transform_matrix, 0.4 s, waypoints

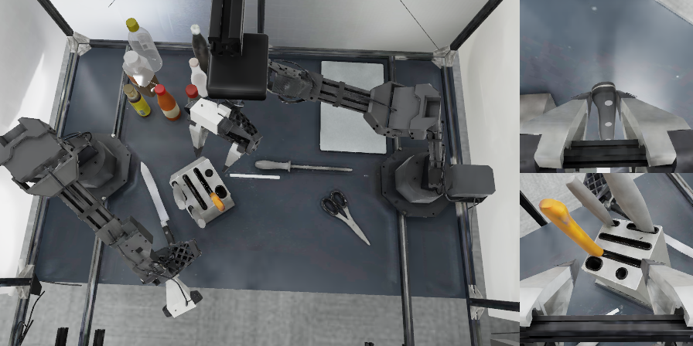R -44 86 304, -65 35 -67, 48 88 -1, 62. L -236 194 71, 18 0 -98, -48 87 -9, 23. Camera -267 -27 1037, 26 1 -96, 5 -100 0
right matrix: -0.587 0.478 -0.653 -0.044 0.329 0.878 0.348 0.086 0.740 -0.011 -0.672 0.304; gripper: 0.062
left matrix: -0.859 -0.480 0.177 -0.236 -0.488 0.873 -0.001 0.194 -0.154 -0.087 -0.984 0.071; gripper: 0.023

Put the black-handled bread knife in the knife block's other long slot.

right matrix: -0.588 0.477 -0.653 -0.044 0.328 0.879 0.346 0.086 0.739 -0.011 -0.673 0.304
left matrix: -0.733 -0.655 0.184 -0.261 -0.664 0.633 -0.397 0.136 0.144 -0.413 -0.899 0.208; gripper: 0.000
